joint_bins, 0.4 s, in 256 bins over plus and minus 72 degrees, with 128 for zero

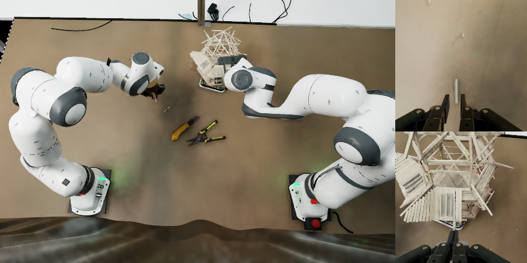R joints 42 6 2 -130 -44 154 74, 471 -118 213, 51 6 -86, 12 -99 0, 3. L joints -32 21 0 -130 2 151 -46, 461 250 41, 0 0 -100, 22 -98 0, 20. Camera -149 -15 1273, 32 2 -95, 3 -100 -1

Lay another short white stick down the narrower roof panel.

127 129 128 129 128 128 127 0 128 128 128 128 128 128 128 58
